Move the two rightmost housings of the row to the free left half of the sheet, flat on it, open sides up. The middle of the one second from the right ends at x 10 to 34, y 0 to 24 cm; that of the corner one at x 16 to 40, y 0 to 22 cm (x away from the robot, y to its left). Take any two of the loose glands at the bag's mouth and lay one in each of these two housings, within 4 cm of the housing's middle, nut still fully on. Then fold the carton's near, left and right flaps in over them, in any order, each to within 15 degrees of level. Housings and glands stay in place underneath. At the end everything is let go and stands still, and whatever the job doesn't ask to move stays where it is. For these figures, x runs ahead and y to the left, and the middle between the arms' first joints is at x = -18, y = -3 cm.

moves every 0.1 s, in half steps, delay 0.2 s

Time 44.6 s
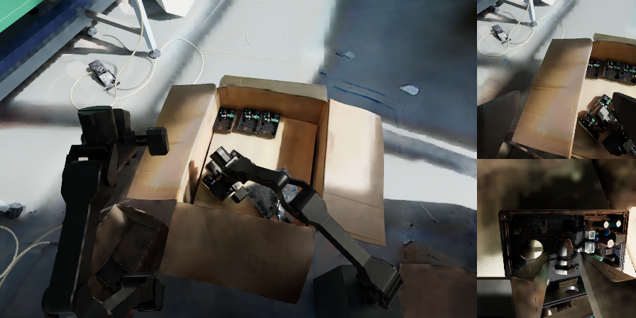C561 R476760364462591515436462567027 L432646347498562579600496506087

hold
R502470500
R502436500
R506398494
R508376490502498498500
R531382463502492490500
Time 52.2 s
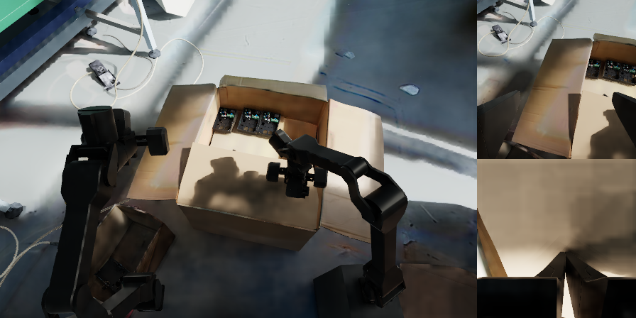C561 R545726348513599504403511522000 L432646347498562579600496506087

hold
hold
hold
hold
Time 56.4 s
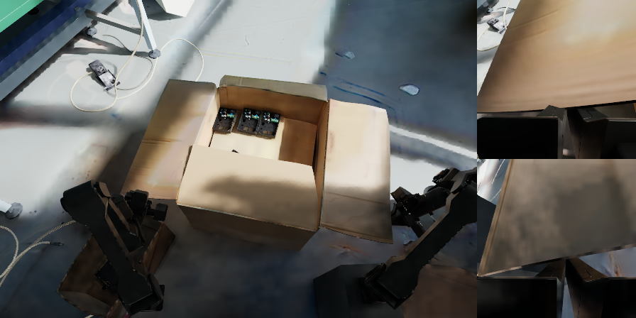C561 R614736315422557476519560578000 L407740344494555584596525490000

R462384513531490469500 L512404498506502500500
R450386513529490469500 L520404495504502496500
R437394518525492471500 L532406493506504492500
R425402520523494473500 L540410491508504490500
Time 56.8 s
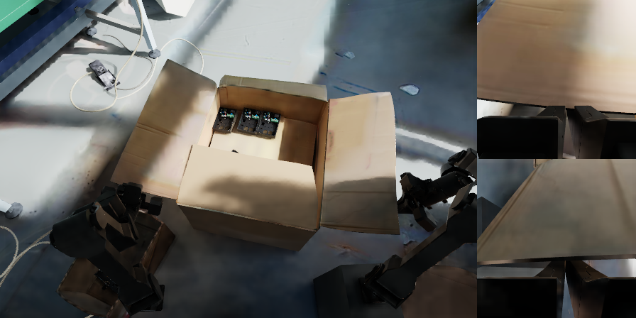C561 R610709319438578487522533592000 L408718344494550587595529490000

R411414521517496477500 L554416488510506488500
R403424521513498482500 L562420488512508488500
R393438523510498488500 L572432486509510482500
R387448525508500492500 L580442484505510478500
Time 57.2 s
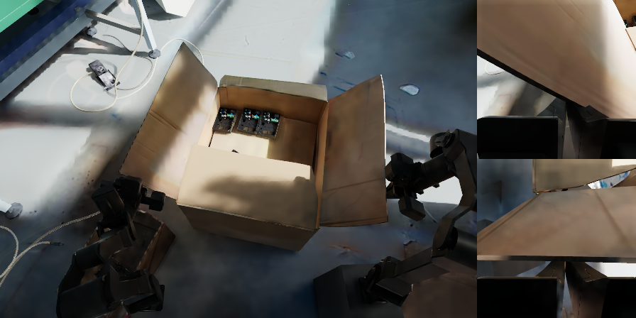C561 R595690324454589496522515596000 L416702342500546589597522489000

R381470526500500492500 L585456481499508476500
R379484526496500492500 L589464481497508474500
R379506526492498490500 L593482481493506478500
R383520526490498490500 L593496479489506482500
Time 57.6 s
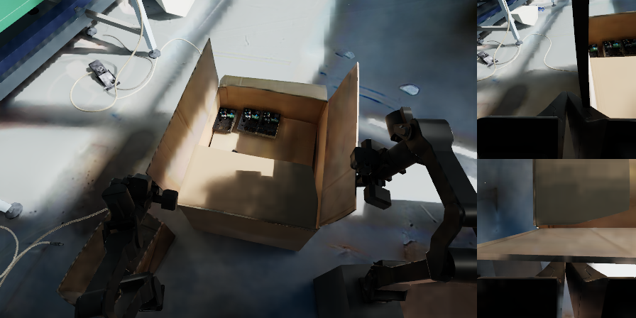C561 R573682328462592497523512597000 L432692339511543590598508484000

R391542525490500490500 L591512481488504488500
R399556529494500488500 L589522481486502492500
R417574527496500488500 L588536483488502496500
R431582522498498488500 L582548484488500498500
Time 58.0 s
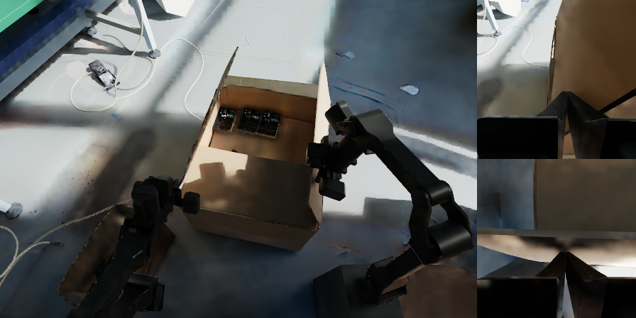C561 R553686332469595492522516596000 L449692336519547586598498480000

R451588517500498488500 L570560486488500498500
R460590513502498488500 L560566490490500498500
R472586509504500488500 L548572493490500498500
R478584507504500490500 L540572493488500498500
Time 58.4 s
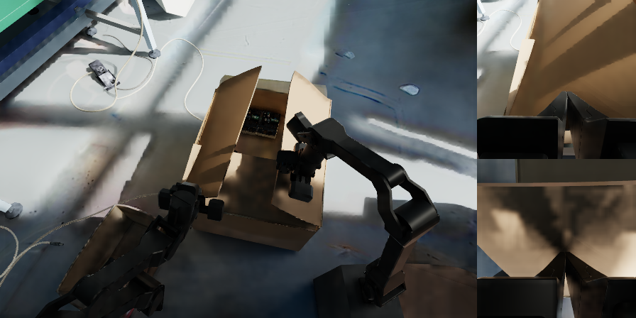C561 R538704337478597490522515596000 L466702332519555581598495480000

R484572504504500492500 L528564495488500498500
R486560504502500492500 L522554495490502498500
R492534502 L512530498
R498512500 L504510500
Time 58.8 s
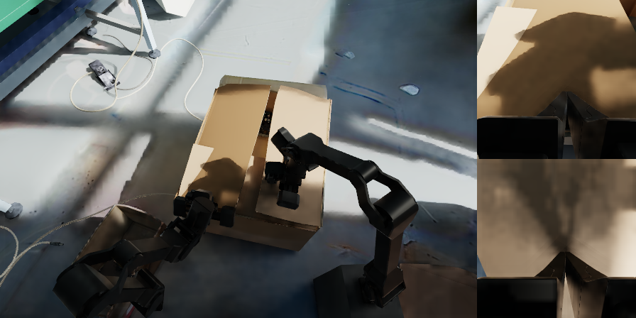C561 R534720338485599492522511597000 L473715330520561577598493480000

hold
hold
hold
R502470498500500500514 L500470500500500500514
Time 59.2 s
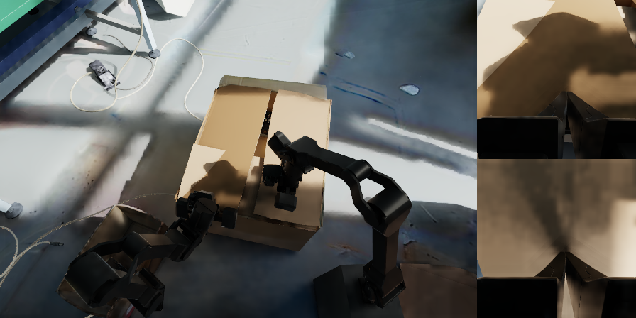C561 R534723338487599492522510597000 L474718330521562576598493479000

R502440498500500500506 L498440498500500500506
R500404500500500502540 L500404498500500500540
R502384498500500502540 L498384498500500500540
R502394498500500500540 L498394498500500500540
R502414498500500500540 L498414498500498500540
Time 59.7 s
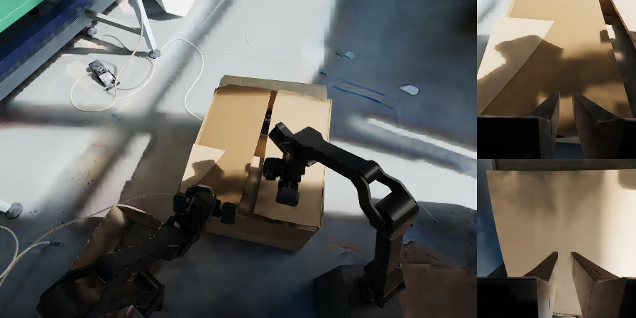C561 R534713338487599492523511597012 L474708330521562576598493479012

R500456500500500500532 L500454500502500500531
R500486500500500500523 L500486500500500500522
hold
hold
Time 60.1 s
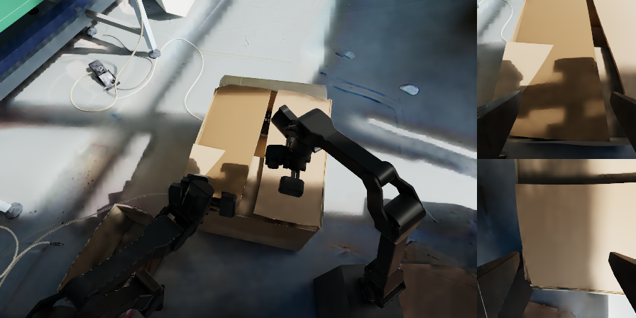C561 R534695339486599492523511597083 L474691330520562576598493479083

hold
hold
hold
hold
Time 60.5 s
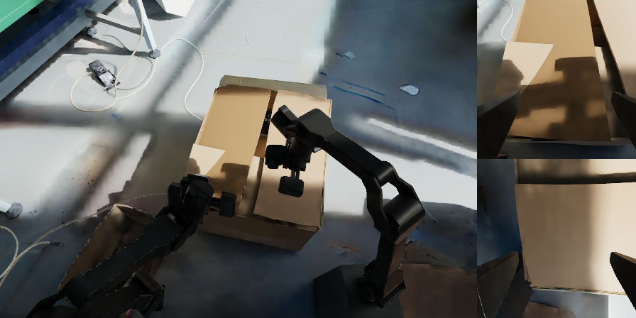C561 R534695339486599492523511597085 L474691330520562575598493479085

hold
hold
hold
hold
